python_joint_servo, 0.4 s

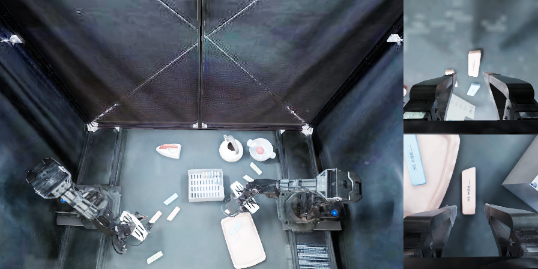R joints -12 -8 50 19 34 -65, 17 -174 41, -13 27 -95, 78 62 6, 37. L joints -39 -13 60 42 42 54, -69 225 52, 25 -41 -88, 61 77 -18, 38. Camera -211 -2 1252, 44 0 -90, 1 -100 1
right.servo_j([-0.206, -0.131, 0.874, 0.339, 0.588, -1.134])
right.gripper.move(0.037)
left.servo_j([-0.685, -0.224, 1.039, 0.736, 0.728, 0.934])
left.gripper.move(0.038)

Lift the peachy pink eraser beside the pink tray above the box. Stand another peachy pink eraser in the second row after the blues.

right.gripper.move(0.038)
left.servo_j([-0.707, -0.141, 1.014, 0.750, 0.746, 0.927])
left.gripper.move(0.039)
